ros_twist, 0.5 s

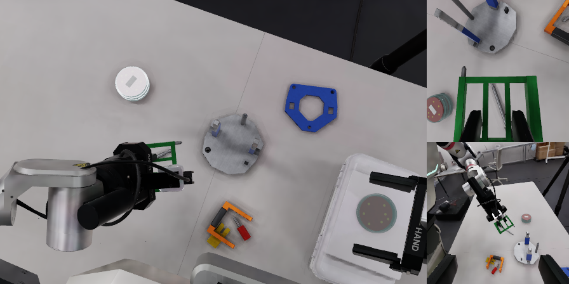R 242 -175 396, -7 94 -33, 99 2 -14, 88. L 216 165 126, 40 -24 -88, -87 -40 -29, 32. Camera 165 19 1067, 15 5 -99, 33 -94 0

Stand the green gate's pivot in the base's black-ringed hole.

right_twist: {linear: {x: 0.000, y: 0.000, z: 0.000}, angular: {x: 0.00, y: 0.00, z: 0.00}}
right_gripper: {position: 0.088}
left_twist: {linear: {x: 0.052, y: -0.029, z: 0.057}, angular: {x: 0.24, y: -0.12, z: -0.26}}
left_gripper: {position: 0.000}
